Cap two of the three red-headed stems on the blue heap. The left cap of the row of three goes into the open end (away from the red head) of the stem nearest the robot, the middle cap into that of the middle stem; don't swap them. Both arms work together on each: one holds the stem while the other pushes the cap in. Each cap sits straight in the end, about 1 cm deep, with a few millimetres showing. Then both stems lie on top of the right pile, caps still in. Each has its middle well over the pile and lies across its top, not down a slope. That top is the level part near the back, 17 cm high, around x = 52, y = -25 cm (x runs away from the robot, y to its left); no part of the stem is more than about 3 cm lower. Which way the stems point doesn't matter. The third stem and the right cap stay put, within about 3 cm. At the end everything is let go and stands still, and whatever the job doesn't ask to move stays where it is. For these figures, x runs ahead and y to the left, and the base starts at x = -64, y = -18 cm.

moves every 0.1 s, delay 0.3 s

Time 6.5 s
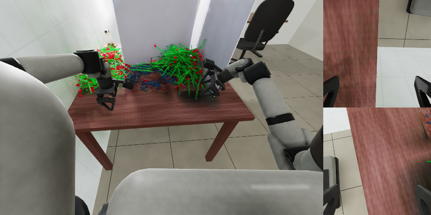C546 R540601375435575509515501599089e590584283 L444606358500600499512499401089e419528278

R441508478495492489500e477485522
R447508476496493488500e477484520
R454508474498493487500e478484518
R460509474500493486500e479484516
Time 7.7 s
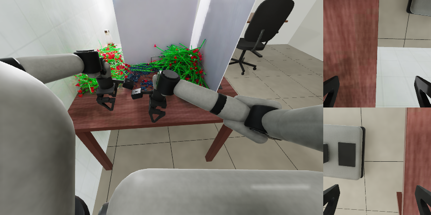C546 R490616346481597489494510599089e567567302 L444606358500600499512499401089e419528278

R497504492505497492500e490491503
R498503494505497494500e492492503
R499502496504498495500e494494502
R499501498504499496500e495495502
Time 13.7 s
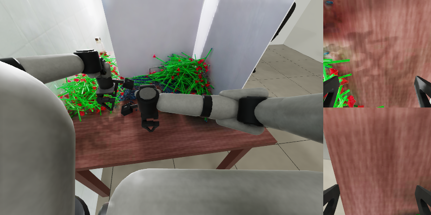C546 R490619340499600500487500599089e563560306 L446605357500600499514499401089e422527276

B519506497
B519506497
B519506497
B518506497
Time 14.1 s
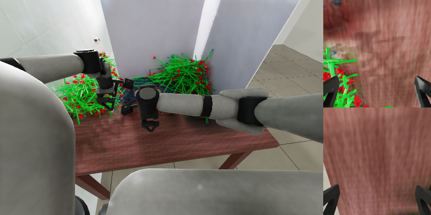C546 R488619342499600500489500599089e560560307 L444605360500600499512499401089e419527280

B518506498
B518507498
B519507498
B519507497
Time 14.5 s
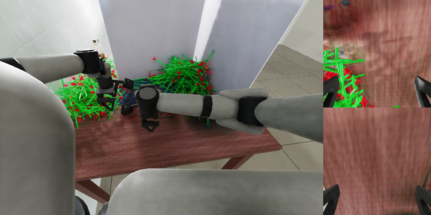C546 R489619341499600500489500599089e561560306 L445605359500600499512499401089e419527279

B519506497
B519506497
B518506498
B518506498
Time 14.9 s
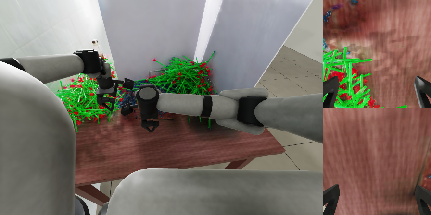C546 R488620343499600500491500600089e559561306 L445606362500600499510499400089e417527281

B518506498
B519506498
B519506497
B519506497
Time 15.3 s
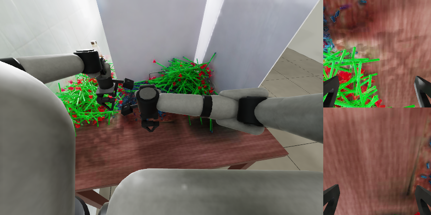C546 R488619340499600500490500599089e560560304 L445606358500600499511499401089e419527278

B519506497
B519506497
B519506498
B519506498
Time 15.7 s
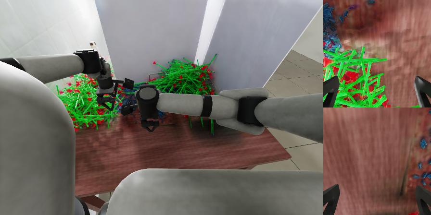C546 R487620343499600500490500600089e559561307 L443607362500600499511499401089e417528281

B518507498
B518507497
B518507497
B519506497
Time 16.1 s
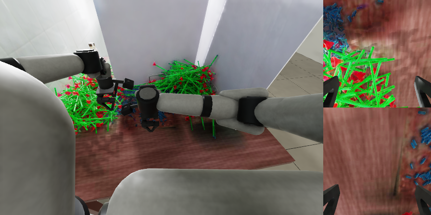C545 R490613344499600500489500599089e562555309 L446600362500600499512499401089e420521282

B519506498
B519506498
B519506498
B518506497
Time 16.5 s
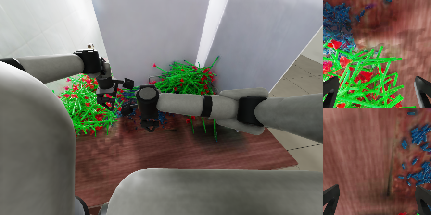C546 R488621345499600500489500599089e560562309 L444607363500600499512499401089e419528282

B518506497
B518506498
B519506498
B519506497
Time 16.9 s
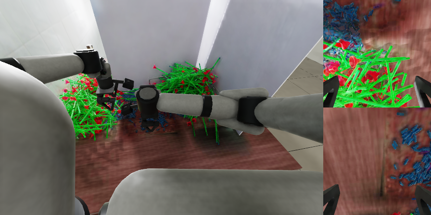C546 R486619342499600500490500600089e558560306 L442605361500600499511499401089e416526280

B519506497
B519506497
B518506498
B518507498
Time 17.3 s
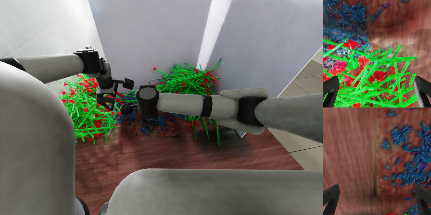C546 R487620343499600500490500600089e559561307 L443607362500600499511499401089e417528281

B518507498
B519507497
B519506497
B519506497
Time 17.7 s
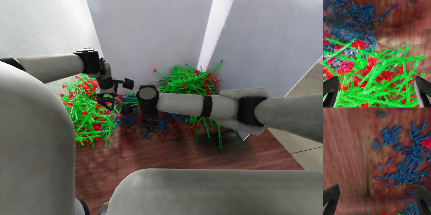C545 R486618344499600500490500599089e559559308 L443604362500600499511499401089e417525282

B519506498
B518506498
B518506498
B518506497
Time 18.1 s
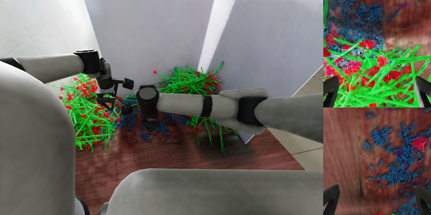C545 R487617344499600500490500600089e559558308 L444603363500600499511499401089e417525282

B519506497
B519506497
B519506498
B519507498
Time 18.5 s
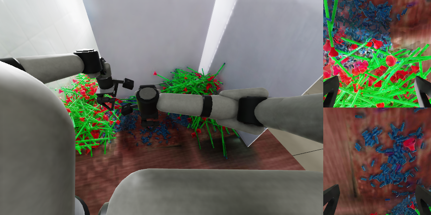C545 R490619344499600500489500599089e562560308 L446605362500600499512499401089e421527281

B518507498
B518507497
B518506497
B519506498
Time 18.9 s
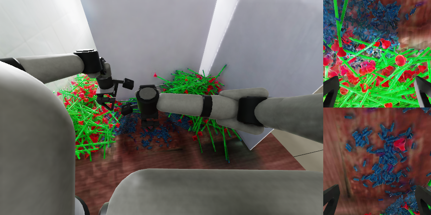C546 R487619343499600500490500599089e559560307 L443606361500600499511499401089e418527281

B519506498
B519506498
B519506497
B518506497
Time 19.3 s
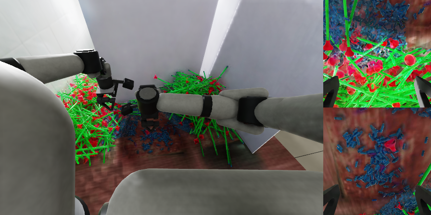C546 R488619343499600500490500599089e560560307 L444605361500600499511499401089e418527280

B518506497
B518506498
B519506498
B519506497
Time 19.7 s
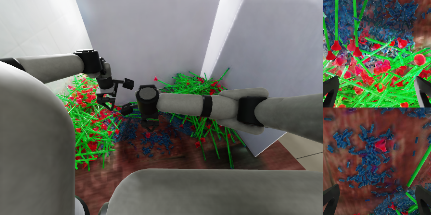C546 R488619342499600500489500599089e560560306 L444606360500600499512499401089e419527279

B519507497
B514505498
B509504499
hold
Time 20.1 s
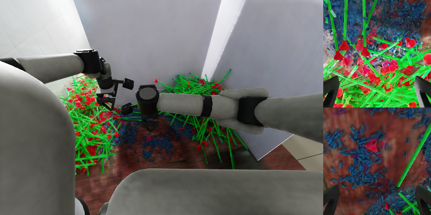C545 R491616339499600500490500599089e563557303 L447602357500600499511499401089e421524276

hold
hold
hold
R499504502500500500495 L500500500500500500465
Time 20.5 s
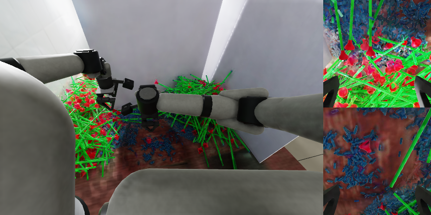C546 R488620341499600500489500599089e560561306 L444606359500600499512499401089e419527279

R499508504500500500495 L500500500500500500465
R498512506500500500480 L500500500500500500460
R497515504499499500483e495500500 L500500500500500500461
R496514506499500501492e494497501 L500500500500500500475
R496511508 L500500500500500500492
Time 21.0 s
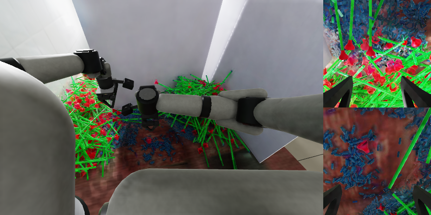C546 R488623342500600500489500599075e559562306 L444606359500600499512499401043e419527279

R496507506
R496508505500500501474
R496513505500500500474
R497515506500500500486e492502500
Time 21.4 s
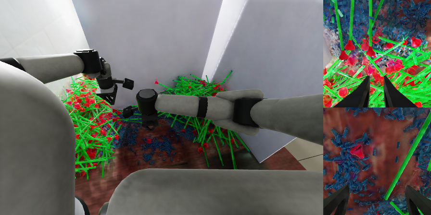C546 R487627345500600500489500599066e557562306 L444606359500600499512499401016e419527279

R495513506e493501500
R496512505
R496510505
R496511504
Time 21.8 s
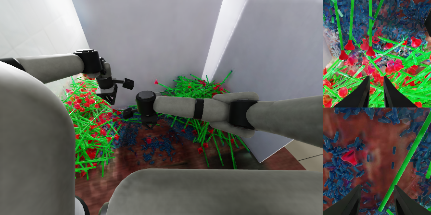C546 R486633347500600500489500599040e555564305 L444606359500600499512499401016e419527279

R496509504
R496507504500500501483
R497507504500500501483
R498507504500500500491
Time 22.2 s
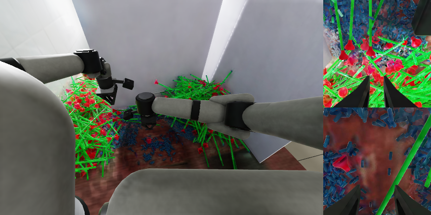C546 R485637349500600500489500599040e553565305 L444606359500600499512499401016e419527279

R498507503
R497506503
R497505503
R498505503
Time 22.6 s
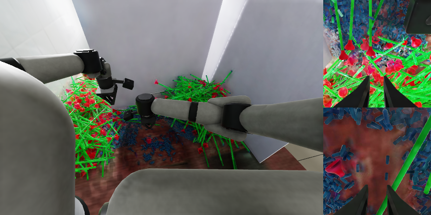C546 R485639350501600500489500599022e551567304 L444606359500600499512499401016e419527279

R498505503
R497505502
R498505502
R498504502
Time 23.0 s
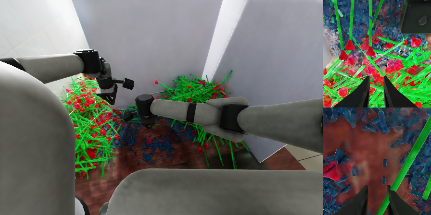C546 R484641351501600500489500599022e550567304 L444606359500600499512499401016e419527279

R498504503500500501495
R498505503500500501495
R498505503
R498505502
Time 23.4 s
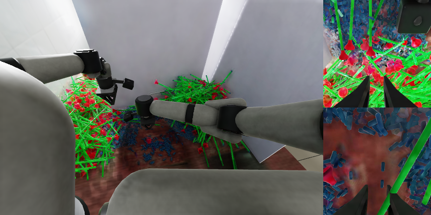C546 R484643352500600500489500599019e549568304 L444606359500600499512499401016e419527279

R498504502
R498503501
hold
hold
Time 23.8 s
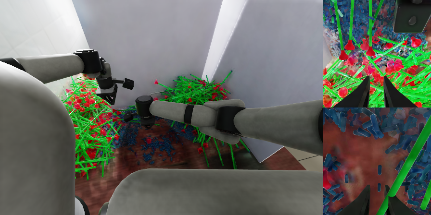C546 R484644352500600500489500599017e548569304 L444606359500600499512499401016e419527279

hold
hold
hold
hold
hold
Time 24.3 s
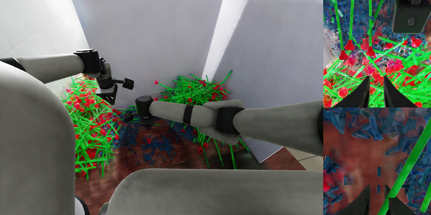C546 R483645353500600500489500599017e547569303 L444606359500600499512499401016e419527279

R498502501
R497504501
R497506500
R498507500
R499506500
R500505499
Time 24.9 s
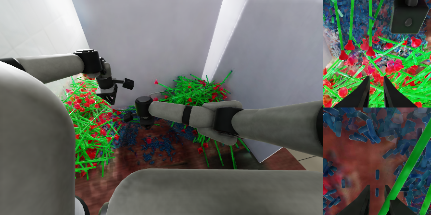C546 R482646353500600500489500599017e546570303 L444606359500600499512499401016e419527279

R499504500
R499504500
R500503500
hold
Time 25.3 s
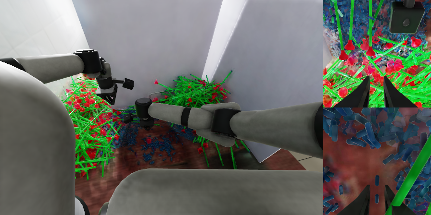C546 R482648353500600500489500599017e545570303 L444606359500600499512499401016e419527279

hold
hold
hold
R500501500
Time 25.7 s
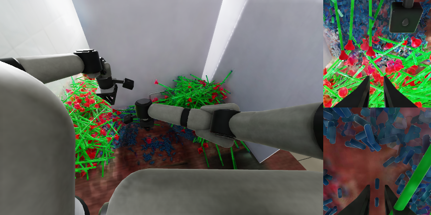C546 R482649353500600500489500599017e545571302 L444606359500600499512499401016e419527279

R500502500
hold
hold
hold
hold
R500501500
R500502500
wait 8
R500497499
R500492499
R501489499
R501488500
R504496500
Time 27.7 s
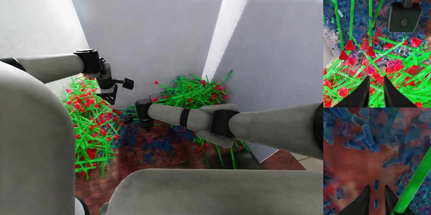C546 R482649353500600500489500599017e545571302 L444606359500600499512499401016e419527279

R505503499
R504507498
R503508498
R501507497
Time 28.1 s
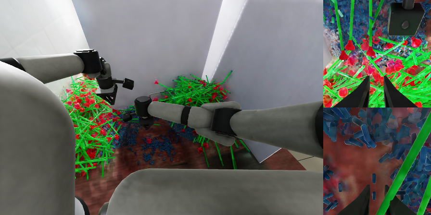C546 R482646354499600501489499599017e546570303 L444606359500600499512499401016e419527279

R502507498
R501505498
R500505498
R500504499
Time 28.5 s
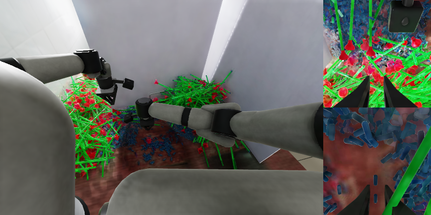C546 R483649353499600500489500599017e546571302 L444606359500600499512499401016e419527279

R500503499
hold
hold
hold
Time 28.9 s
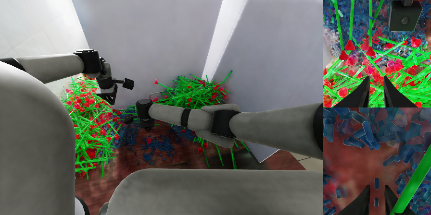C546 R483650353500600500489500599017e545571302 L445606359500600499512499401016e419527279

R501501499
R502501499
R502501499500500500483
R501501499500500500483
R502502500500500500495
R502502499
R502502499
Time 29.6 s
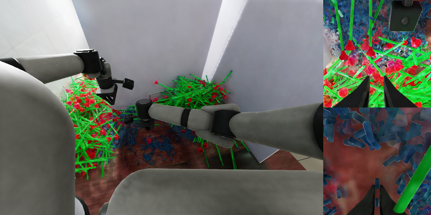C546 R483650353499600500489500599003e545571302 L444606359500600499512499401016e419527279

R503502499
R502499499
R501496499
R502491500502500499498
R502486500504499500498
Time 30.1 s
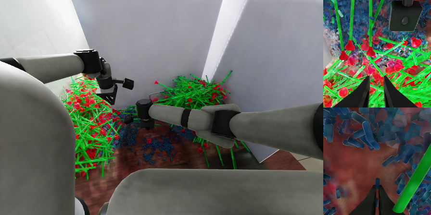C546 R483650353499600500489500599003e546571302 L444606359500600499512499401016e419527279

R503483501509497500498
R506484500513497500498
R510489501516496500498
R512491502518496500498
